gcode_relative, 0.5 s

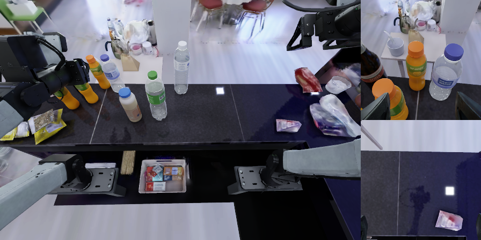R 276 -349 322, 49 1 -87, 3 -100 1, 98. L 313 323 219, 89 8 -45, 10 -99 2, 60. Camera -88 0 554, 51 -2 -86, -2 -100 2

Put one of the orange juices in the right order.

T2 G91 G1 X-6.8 Y32.2 Z-8.6 A0.0 B-0.4 C4.6 S60.3
